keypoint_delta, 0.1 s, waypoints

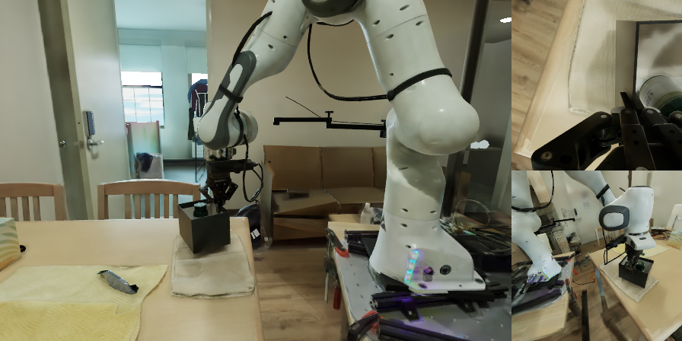R -115 322 844, 1 100 1, -87 1 -49, 3. Camera 443, 0 22 98, 100 -1 0

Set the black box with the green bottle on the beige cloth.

R526513497495501496503500500
